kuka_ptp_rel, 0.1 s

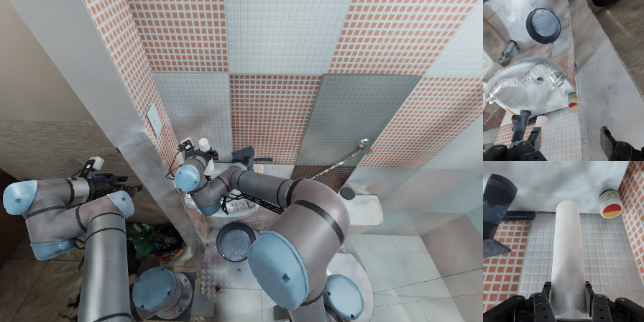R joints 135 -66 101 -176 -127 28, 527 202 266, 86 1 -50, -1 100 1, 42. L joints 120 -120 133 -128 -127 52, 318 440 305, 61 -35 -71, 50 87 0, 75. Camera -78 17 940, 63 2 -78, 3 -100 0

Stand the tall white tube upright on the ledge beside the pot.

R: PTP_REL {A1 -0.29, A2 2.77, A3 -2.79, A4 -0.11, A5 0.22, A6 -0.22}
R: GRIP(2.4)
L: GRIP(74.8)
